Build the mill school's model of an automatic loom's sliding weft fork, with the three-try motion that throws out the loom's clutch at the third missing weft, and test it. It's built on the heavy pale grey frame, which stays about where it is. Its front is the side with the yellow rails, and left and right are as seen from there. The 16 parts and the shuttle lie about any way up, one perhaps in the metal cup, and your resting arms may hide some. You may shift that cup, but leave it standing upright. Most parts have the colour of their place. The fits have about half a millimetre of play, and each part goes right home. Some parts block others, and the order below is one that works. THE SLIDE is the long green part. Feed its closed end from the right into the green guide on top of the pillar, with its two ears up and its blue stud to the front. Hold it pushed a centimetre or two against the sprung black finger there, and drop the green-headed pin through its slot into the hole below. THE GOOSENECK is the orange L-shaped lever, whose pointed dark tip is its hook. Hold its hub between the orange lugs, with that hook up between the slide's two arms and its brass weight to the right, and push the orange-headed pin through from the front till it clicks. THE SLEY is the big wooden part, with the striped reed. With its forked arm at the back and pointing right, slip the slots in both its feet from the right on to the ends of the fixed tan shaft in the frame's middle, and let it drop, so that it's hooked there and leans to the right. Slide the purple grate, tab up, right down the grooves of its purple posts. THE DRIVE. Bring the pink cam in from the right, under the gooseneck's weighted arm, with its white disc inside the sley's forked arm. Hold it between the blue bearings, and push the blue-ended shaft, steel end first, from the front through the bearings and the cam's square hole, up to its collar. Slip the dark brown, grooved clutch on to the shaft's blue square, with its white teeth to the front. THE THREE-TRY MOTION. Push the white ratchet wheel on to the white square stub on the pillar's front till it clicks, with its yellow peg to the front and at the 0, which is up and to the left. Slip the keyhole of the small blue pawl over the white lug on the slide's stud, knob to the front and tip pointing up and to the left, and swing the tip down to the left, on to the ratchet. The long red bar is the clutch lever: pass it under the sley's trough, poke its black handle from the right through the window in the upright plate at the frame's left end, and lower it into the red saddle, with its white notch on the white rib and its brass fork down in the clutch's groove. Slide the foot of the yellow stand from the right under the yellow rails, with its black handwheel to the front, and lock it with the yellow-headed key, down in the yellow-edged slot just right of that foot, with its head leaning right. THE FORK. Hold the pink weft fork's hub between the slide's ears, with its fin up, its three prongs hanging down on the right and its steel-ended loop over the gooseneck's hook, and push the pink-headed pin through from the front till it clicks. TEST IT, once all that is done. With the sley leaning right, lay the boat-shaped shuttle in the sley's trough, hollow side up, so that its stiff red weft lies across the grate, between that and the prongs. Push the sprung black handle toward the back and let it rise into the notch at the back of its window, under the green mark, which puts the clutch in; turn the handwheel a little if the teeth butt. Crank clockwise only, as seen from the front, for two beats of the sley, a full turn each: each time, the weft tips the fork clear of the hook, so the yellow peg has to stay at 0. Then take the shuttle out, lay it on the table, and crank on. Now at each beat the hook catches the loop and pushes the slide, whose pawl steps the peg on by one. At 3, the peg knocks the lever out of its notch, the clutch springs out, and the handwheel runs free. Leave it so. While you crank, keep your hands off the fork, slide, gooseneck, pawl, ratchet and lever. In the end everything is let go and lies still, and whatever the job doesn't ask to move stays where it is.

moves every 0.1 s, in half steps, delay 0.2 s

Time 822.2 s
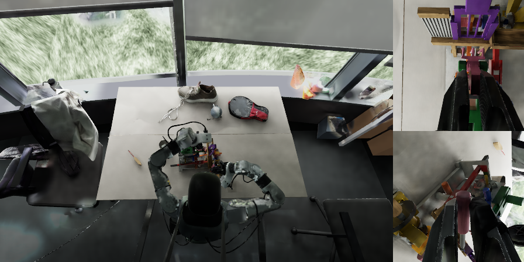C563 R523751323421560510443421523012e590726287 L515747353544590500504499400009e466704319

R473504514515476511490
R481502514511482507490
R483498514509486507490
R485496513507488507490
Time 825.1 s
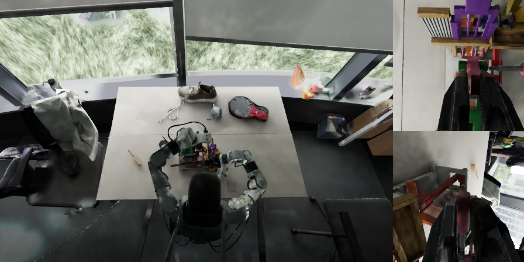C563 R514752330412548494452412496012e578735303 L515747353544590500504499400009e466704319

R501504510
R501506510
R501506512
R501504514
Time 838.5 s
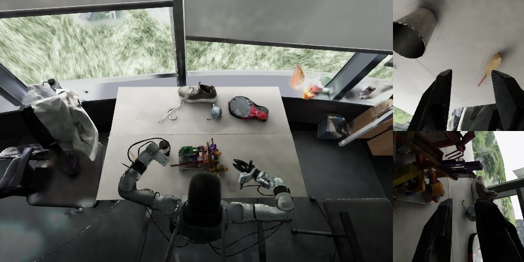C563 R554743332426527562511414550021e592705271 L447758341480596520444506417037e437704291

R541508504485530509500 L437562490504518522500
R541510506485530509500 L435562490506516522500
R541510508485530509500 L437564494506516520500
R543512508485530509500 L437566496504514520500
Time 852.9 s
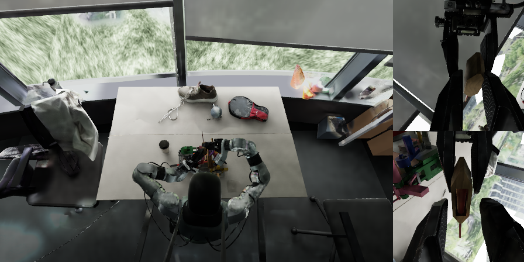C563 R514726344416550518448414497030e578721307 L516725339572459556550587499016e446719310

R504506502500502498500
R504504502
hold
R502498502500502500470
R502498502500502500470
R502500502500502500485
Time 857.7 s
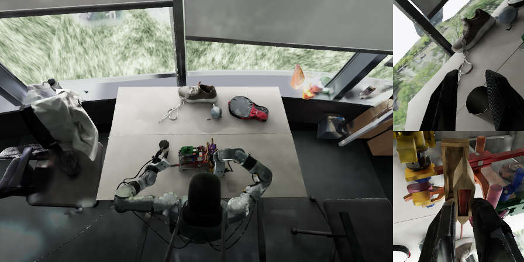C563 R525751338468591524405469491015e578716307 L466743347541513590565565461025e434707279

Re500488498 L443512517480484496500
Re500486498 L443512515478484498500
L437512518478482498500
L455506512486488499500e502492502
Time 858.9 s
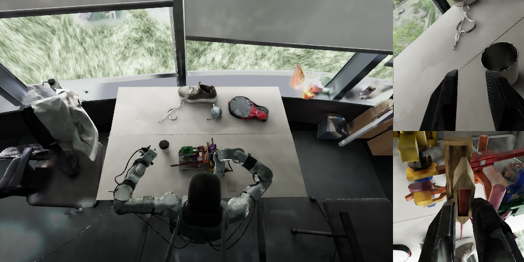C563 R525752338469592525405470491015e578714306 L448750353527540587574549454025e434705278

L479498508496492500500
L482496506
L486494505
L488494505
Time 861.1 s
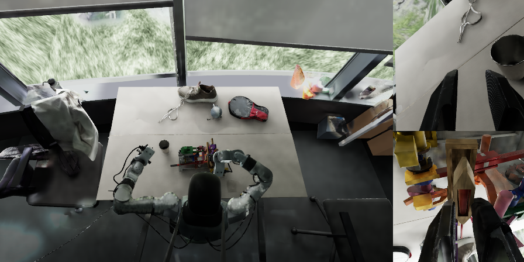C563 R525756339468591527405469491015e579716306 L444750354524543587576548456025e434705278

R498512498
R498512498
R496514498
R496514498
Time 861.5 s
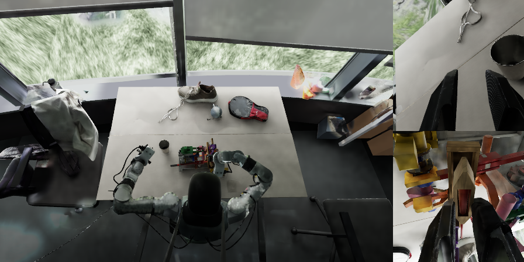C563 R525756339468591527405469491015e579717306 L444750354524543587576548456025e434705278

R496514498
R496514498
R496512498
R498510498
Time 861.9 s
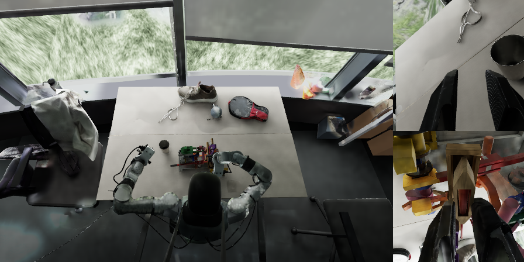C563 R525758339468591527405469491015e579717306 L444750354524543587576548456025e434705278

R498506498
R498506496
R498506496
R498506496
R500506498
R500500500
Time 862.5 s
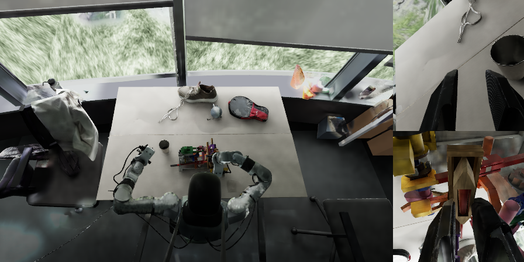C563 R524758339468591527405469491015e578718306 L444750354524543587576548456025e434705278

hold
hold
hold
hold
R500500498
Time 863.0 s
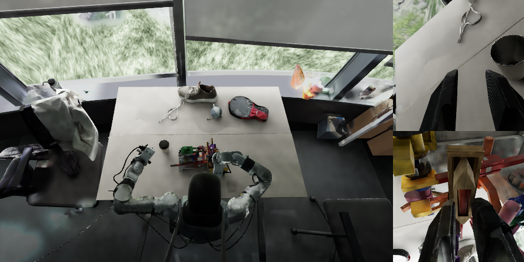C563 R524758339468591527405470490015e578718306 L444750354524543587576548456025e434705278

R500498496
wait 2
R498498498500500502514
R498498500500500502510
R498498500502500502507
hold
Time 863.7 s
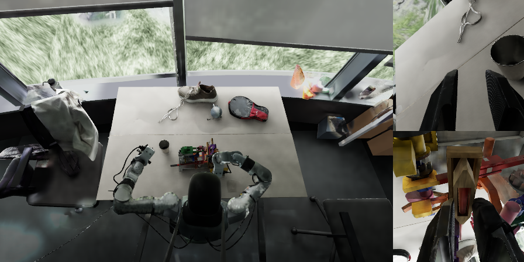C563 R524758338468591527405470490024e578718306 L444750354524543587576548456025e434705278

hold
hold
hold
hold
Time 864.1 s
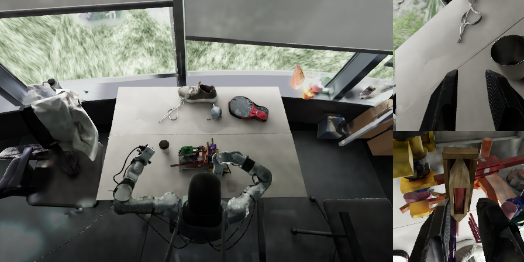C563 R524758338467591527405469490024e579718306 L444750354524543587576548456025e434705278

hold
hold
R504490496 L517512484506498497500
R507480493 L533524467512496495500
R511468485 L550534449513496493474
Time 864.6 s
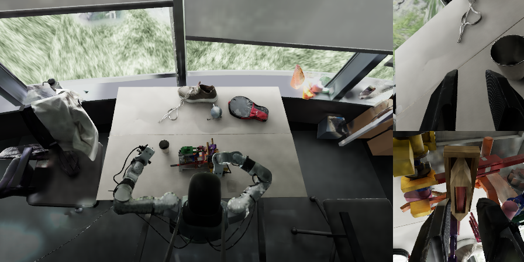C563 R524758339468590528405469490024e579717306 L444750354523542588576548457025e434705278

R508460481 L555536443513498493474
R510460479498498502500 L555536441511498491488
R520476460497498510508 L557536439511498491500
R533490441496500518508 L554536437511498491500
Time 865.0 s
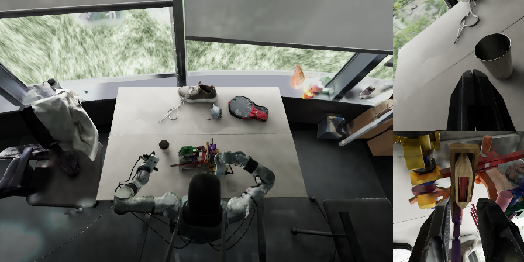C563 R527752336468590528405469491024e582715302 L452755345520533592580549465000e434707279

R530498435496498520500 L549532441511498493500
R519514440496494520500 L547530440509498493500
R517534446496494518500 L548530435511496493500
R522546452497498514500 L548532435509496493500
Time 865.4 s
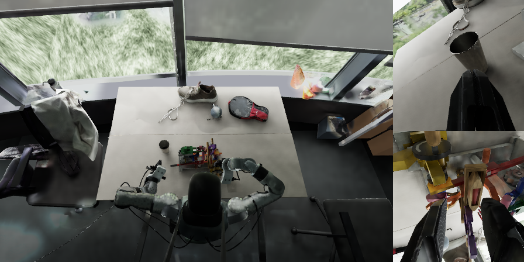C563 R534752327459587527409459494032e589712291 L460761336519524595583548472000e434714285

R514554461499498512500 L549534439512496495500
R507556469501496512500 L547532447514496495500
R504554478501498510500 L546530454514496497500e505584469
R507544483 L532514473514496499500
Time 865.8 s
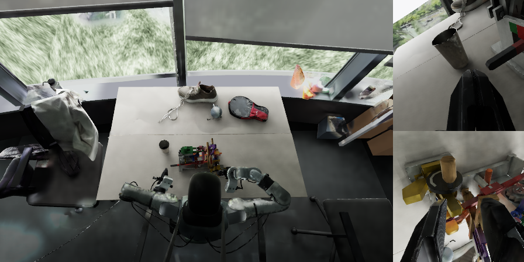C563 R537761319451584525413451494032e592712282 L469768325517518597586545477000e435726289

R503524490 L525496510516500499500
R503512494 L516496527510502499500
R501508494 L512506521e501510490
R501508494 L509512515e498510482
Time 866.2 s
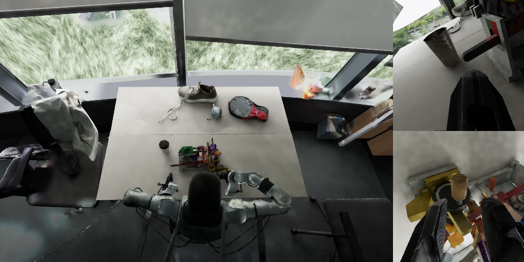C563 R538765318449582526414449493032e593712280 L473770324514509599587546483000e435735286

R501508492 L509506513498502498500
R501508492 L511502515
R501506494 L511508509498502496500
R502504498 L511508509
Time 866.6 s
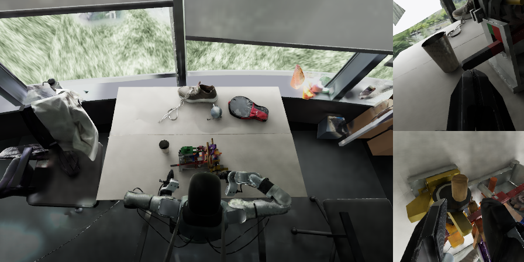C563 R538766318449582526414449494032e593712280 L473770328514508599587547484000e436736285

L511508507498502496500e501512486
L508506501e501510484
L508504497
L510500499
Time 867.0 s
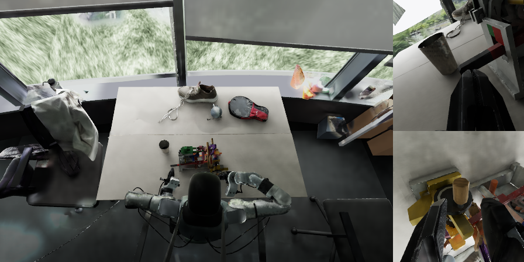C563 R538766317449582525414449494032e593712280 L474771330513509599588545484000e436737285

L507504493
L507504493
L507504493
L507504493
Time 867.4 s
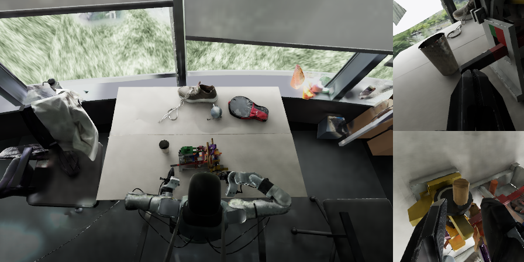C563 R538766317449583525414449494032e593712280 L474771331514508599588546485000e436738284

L505504493
L504502496
hold
hold
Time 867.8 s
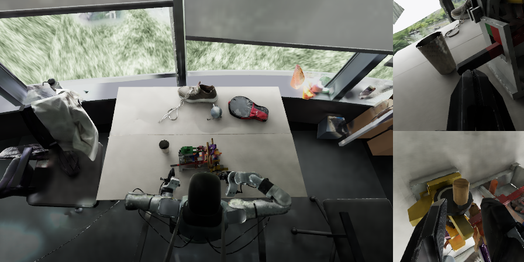C563 R538766317449583525414449494032e593712280 L475771330514509599588545483000e436738284

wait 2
R496512502
R493524507
R493524509
R495520511
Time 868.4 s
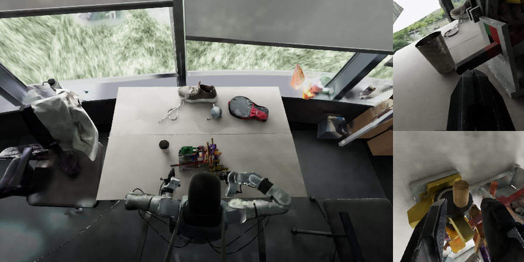C563 R537768317449582524414449494032e593714281 L475771330515509599588545483000e436738284

R495516509
R493516507
R493514507
R495510507
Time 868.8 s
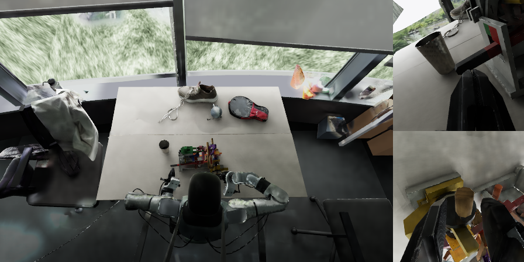C563 R535771319449583525414449494032e592718283 L475771330515509599588545483000e436738284

R496510504
R496510504
R496506504
R498502504
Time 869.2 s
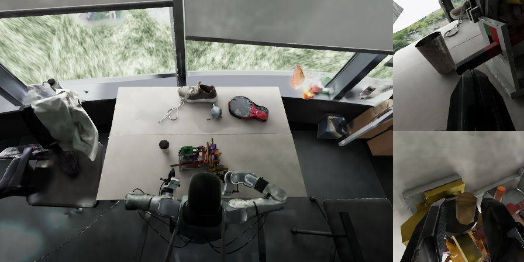C563 R534774319449583525414449494032e592720284 L475771330515509599588545483000e436738284

R500500502502502500468
R498498502502500500468
R498498500500500500483
R498498500500500500485
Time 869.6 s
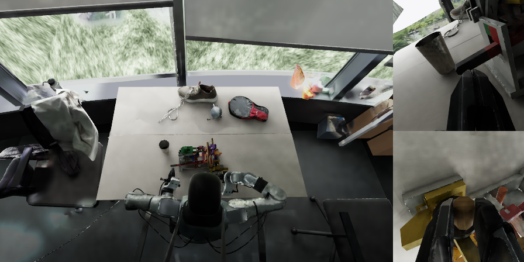C563 R534774320450583525414449495017e592720285 L475771330515509599588545483000e436738284

R498498500500500500485
R498498500500500500485
hold
hold
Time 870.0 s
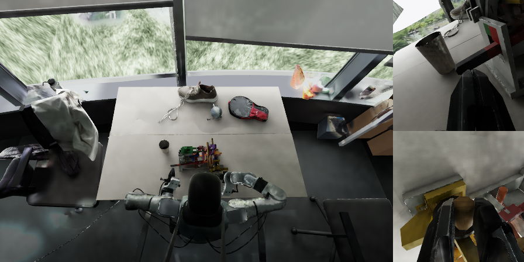C563 R534774320450583525414450495017e592720285 L475771330515509599588545483000e436738284

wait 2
L501500506
L501498512500498500500
L501500512
L499500516
L498500518
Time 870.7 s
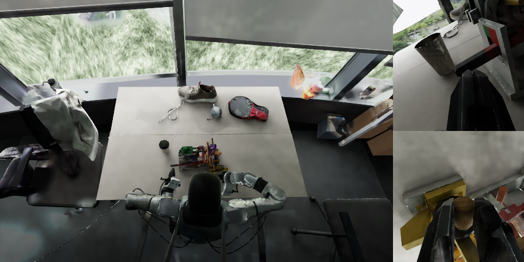C563 R534774320450583525414450495017e592720285 L475771331515509599588545483000e436738284

L495500516e499502490
L495500516e499502490
L496498520
L498496520
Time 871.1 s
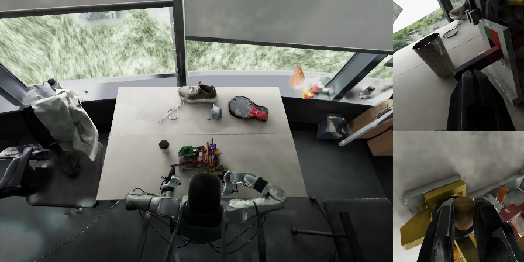C563 R534774320450583525414450495017e592720285 L475772333515510598588545483000e436738284

L496498520
L496498520
L496498518
L496496520
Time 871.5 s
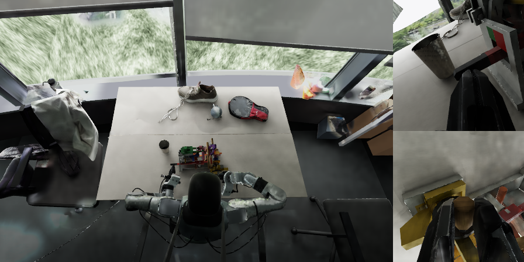C563 R534774320450583525414450495017e592720285 L475772335515509598588545482000e436738284

L496496522
L496496520
L497496514
L497496510
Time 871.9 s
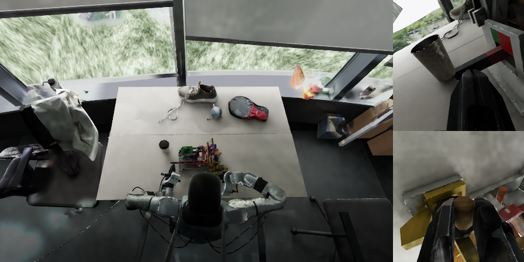C563 R534774320450583525414450495017e592720285 L475772337515510598587545482000e436738284

L497496508
L497496508
L497496508
L497496508
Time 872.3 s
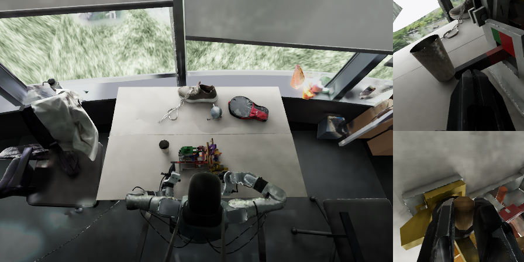C563 R534774320450583525414450495017e592720285 L475772337515510598587545482000e436738285

L497496506
L497496506
L498496504
L496492504
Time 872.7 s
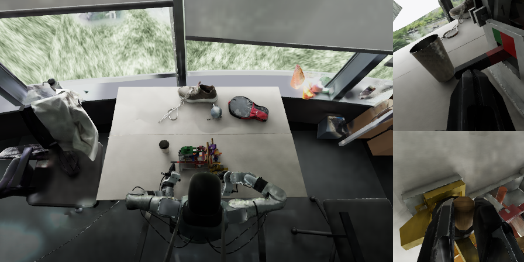C563 R534774320450583525414449495017e592720285 L475772338515510598588545482000e436738285

L496490504
L496486504
L496484502
L496484500
L498486498
L498490496
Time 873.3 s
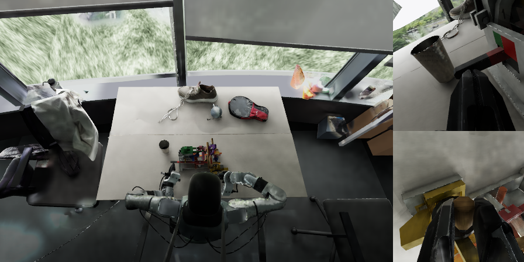C563 R534774320450583525414449495017e592720285 L475770338515510598588544482000e436737285

L498494496502498502500
L499498486
L500500476
L504500478
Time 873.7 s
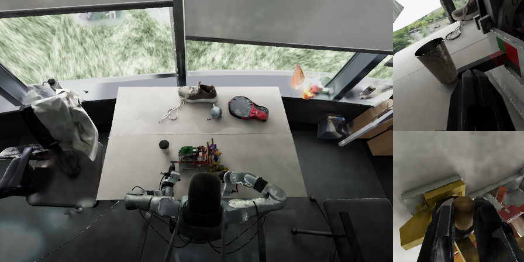C563 R534774320450583525414449495017e592720285 L474769337513509599588544484000e436737285

L504500478
L504500478e496504478
L504502476e496504476
L504498482
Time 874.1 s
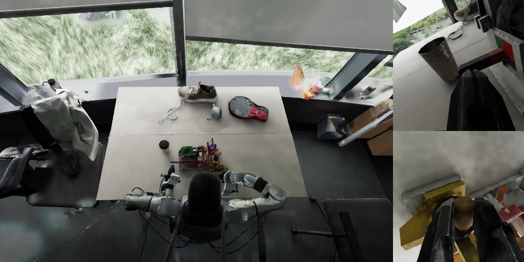C563 R534774320450583525414449495017e592720285 L474770333512510599588545485000e435737283

L509494485
L506498479
L504500482500504502500
L505502486
